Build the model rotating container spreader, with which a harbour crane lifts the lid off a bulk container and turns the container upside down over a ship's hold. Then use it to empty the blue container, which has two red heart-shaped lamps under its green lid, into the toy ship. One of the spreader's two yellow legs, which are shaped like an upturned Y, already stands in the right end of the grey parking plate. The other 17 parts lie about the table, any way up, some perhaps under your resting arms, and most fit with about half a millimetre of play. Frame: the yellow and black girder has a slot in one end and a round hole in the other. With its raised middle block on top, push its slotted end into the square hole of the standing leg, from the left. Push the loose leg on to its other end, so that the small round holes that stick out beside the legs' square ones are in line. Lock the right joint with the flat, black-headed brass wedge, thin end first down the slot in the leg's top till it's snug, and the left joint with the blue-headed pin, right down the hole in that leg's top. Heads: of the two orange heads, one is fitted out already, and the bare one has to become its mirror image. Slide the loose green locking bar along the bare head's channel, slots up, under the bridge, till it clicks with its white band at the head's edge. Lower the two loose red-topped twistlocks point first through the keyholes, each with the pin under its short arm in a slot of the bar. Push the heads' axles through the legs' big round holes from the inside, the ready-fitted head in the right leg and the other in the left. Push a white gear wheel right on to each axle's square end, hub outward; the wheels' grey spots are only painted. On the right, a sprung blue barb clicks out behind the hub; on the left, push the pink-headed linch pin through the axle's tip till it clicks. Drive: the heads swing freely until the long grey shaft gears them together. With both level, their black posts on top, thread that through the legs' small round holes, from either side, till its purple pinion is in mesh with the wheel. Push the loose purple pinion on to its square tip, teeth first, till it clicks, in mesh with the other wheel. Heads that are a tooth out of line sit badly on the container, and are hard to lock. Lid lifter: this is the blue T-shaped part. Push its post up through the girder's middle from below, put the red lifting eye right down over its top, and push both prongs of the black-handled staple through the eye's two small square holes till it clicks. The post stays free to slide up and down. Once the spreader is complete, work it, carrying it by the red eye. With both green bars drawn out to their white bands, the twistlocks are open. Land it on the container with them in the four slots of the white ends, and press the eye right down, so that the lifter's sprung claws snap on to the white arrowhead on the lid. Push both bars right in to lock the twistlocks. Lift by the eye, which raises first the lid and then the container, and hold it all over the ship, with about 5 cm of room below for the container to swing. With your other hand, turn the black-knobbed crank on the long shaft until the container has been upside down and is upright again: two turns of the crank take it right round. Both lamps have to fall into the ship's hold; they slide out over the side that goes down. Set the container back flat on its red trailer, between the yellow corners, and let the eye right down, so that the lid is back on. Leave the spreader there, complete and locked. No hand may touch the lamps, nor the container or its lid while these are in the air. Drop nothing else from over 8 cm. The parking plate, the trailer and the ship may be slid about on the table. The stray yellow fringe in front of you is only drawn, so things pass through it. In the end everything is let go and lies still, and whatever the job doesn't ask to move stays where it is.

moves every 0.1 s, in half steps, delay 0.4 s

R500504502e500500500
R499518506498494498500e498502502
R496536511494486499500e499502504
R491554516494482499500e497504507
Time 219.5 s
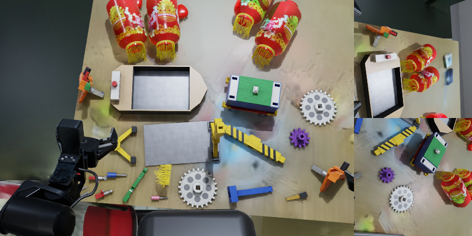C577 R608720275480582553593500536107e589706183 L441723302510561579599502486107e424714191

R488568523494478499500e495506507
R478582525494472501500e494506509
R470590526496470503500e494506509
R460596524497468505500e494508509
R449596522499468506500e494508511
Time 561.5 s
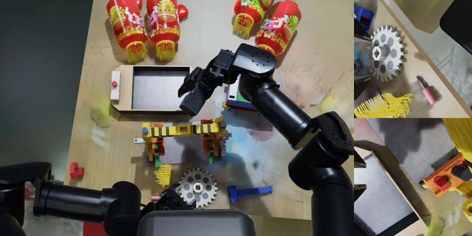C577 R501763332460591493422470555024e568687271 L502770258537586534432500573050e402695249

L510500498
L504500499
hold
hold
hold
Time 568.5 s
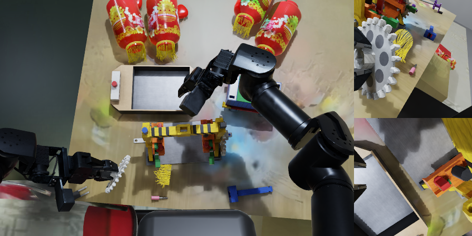C577 R501763332460591493422470555024e568687271 L448764275581558497449569449030e377671236

L492508542495466485490
L498512543497466484490
L514520538497470486490
L525524534498474488490
L521516516498484492490
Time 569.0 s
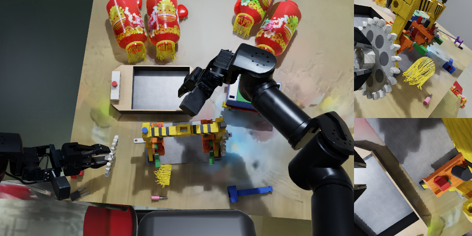C577 R501763332460591493422470555024e568687271 L443763286586547517475570434030e378675235

L522514508499492496490
L524512510500494498490
L530510508499494496490
L521508504
L519506502
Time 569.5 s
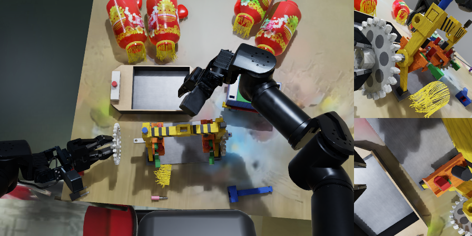C577 R501763332460591493422470555024e568687271 L446767296584538538500571429030e381681235

L517504503
L516502501
L514502499
L512502500
L515502501500498498490
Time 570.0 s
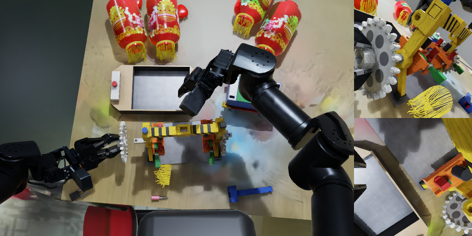C577 R501763332460591493422470555024e568687271 L451769297584537540503571429030e383683235

L513502502
L508502498
hold
hold
hold
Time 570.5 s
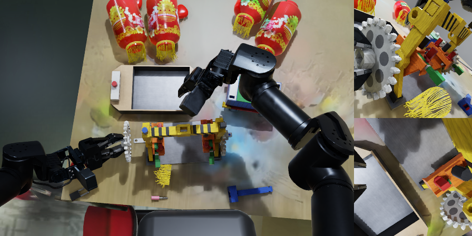C577 R501763332460591493422470555024e568687271 L454769297584537541503570429030e383684235

R500498502e500498500
R503488504504498497500e508496500
R505474507507496495500e519492502
R506460509511492494500e527486503
R508450509515492491500e533482504
R511442506516490489500e541480502
R512434498516488489500e545476501
R512430489518488490500e551474498
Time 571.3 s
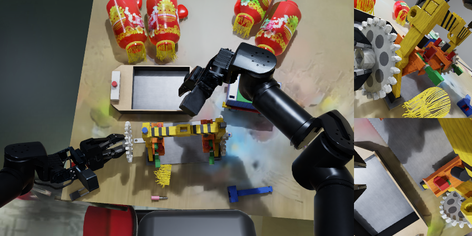C577 R501761332461592494421470554024e569686271 L455770297584536541504570429030e384684235

R512428479518488490500e554472496
R514428469518488488500e554470494
R515428460518488488500e554468494
R515432452516488489500e553468490
R518438446515488491500e549470489
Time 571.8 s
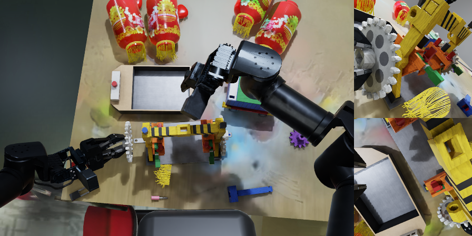C577 R504746331470595505414471542024e581681271 L455770297584536541504570429030e384684235

R517444442513490491500e546470487
R517452442511492492500e540472486
R514458446509492494500e534476487
R514468455507492495500e528480488
R512476465506494497500e521486492
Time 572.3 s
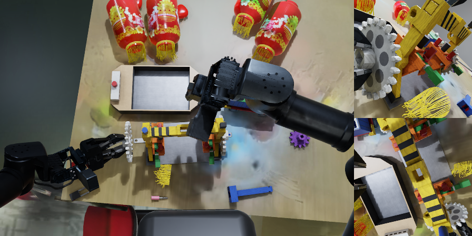C577 R507731321478596514408474531024e593675269 L455770297584536541504570429030e384684235

R506484480e513492493
R505494493e504496499
hold
hold
hold
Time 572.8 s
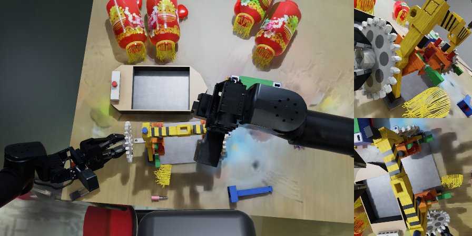C577 R511722308481596519406477523024e601670266 L455770297584536541504570429030e384684235

hold
R494498491504496497532
R488498480509494492532
R484500472511492492522
R482500469509490494506
R484500470509492492500
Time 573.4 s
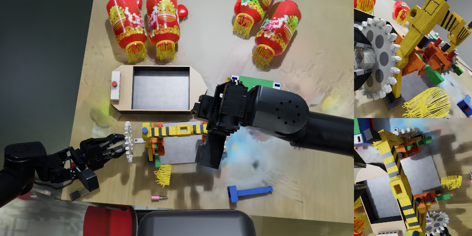C577 R511721307482596519405477523024e602669265 L455770297584536541504570429030e384684235

R488502480505494495500
R484508481504494497500
R484512483507494497500
R481514473507492495500
R481516473505494493500e480500514
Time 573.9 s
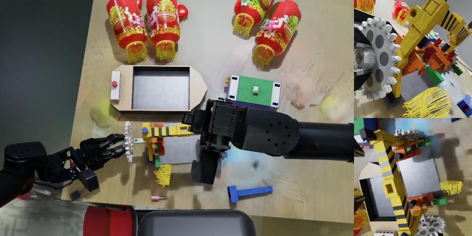C577 R508720302487595527403482516055e599670267 L455770297584536541504570429030e384684235

R479516474505494495500e478498514
R479512478509492494500
R486508482505494495500
R484512483503494495500
R483516485506496497500
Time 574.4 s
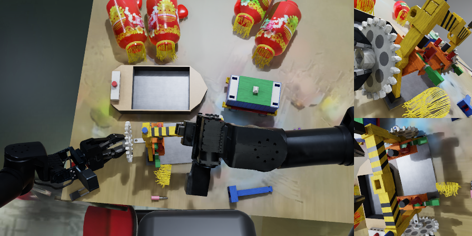C577 R505723297489594533402485510055e596672268 L455770297584536541504570429030e384684235

R480520479506496497500
R482522479505494495500e474498515
R482522479503494495500e473494517
R480516483507494495500
R481516485507494495500
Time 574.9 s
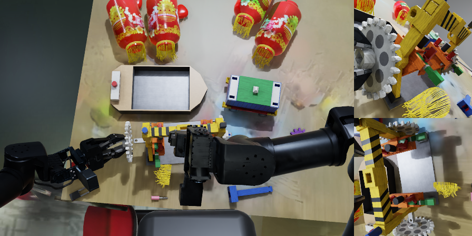C577 R501726294491592539401489505055e591673270 L455770297584536541504570429030e384684235

R480522483503496495500
R483524485501498496500
R483526485502496498500e474500511
R483526487504496497500e472498512
R482522491505496495500
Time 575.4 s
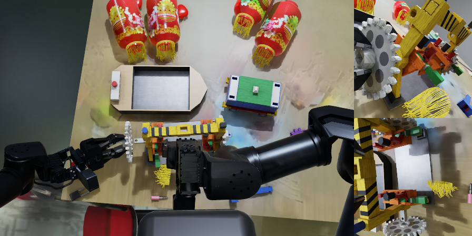C577 R497730290493590543400492500055e586674273 L455770297584536541504570429030e384684235

R482522489503496495500
R481524487504496497500
R488520490
R488520490502498498500e477500507
R484522493e473498509
